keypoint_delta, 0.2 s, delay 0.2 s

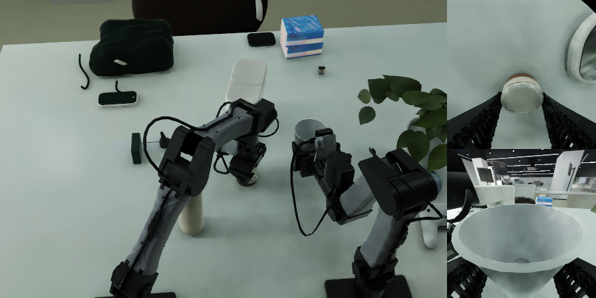R 231 990 905, -25 10 96, 97 0 25, 79. L 72 1097 888, 4 100 5, 43 -6 90, 64. Camera 1123, 0 75 67, 100 0 0

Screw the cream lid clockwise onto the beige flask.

R501499499506497502494497498 L498509501491503490497498503
